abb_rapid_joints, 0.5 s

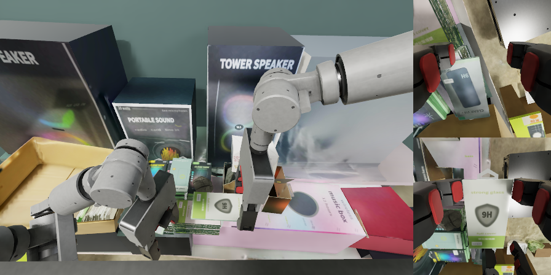R joints 20 94 148 81 118 -63 -14, 434 -134 208, 0 -1 -100, -100 7 0, 82. L joints -125 -102 161 -109 -36 126 21, 375 140 96, 0 0 -100, -91 42 0, 106. Torso joints 553. Base. Camera 133 1 803, 74 -2 -67, -1 -100 2
T_ROB_R: MoveAbsJ [20.2,94.5,148.1,80.8,118.2,-63.2,-13.9], vmax, fine, tool0;
T_ROB_R: g_MoveTo 82.2;
T_ROB_L: MoveAbsJ [-124.6,-101.5,161.1,-108.6,-35.9,125.5,20.7], vmax, fine, tool0;
T_ROB_L: g_MoveTo 106.0;
Set_torso [553.0];
Set_base [0.0,0.0,0.0];

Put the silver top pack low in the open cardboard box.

T_ROB_R: g_MoveTo 69.6;
T_ROB_L: MoveAbsJ [-129.3,-101.7,158.8,-106.3,-39.7,124.8,20.4], vmax, fine, tool0;
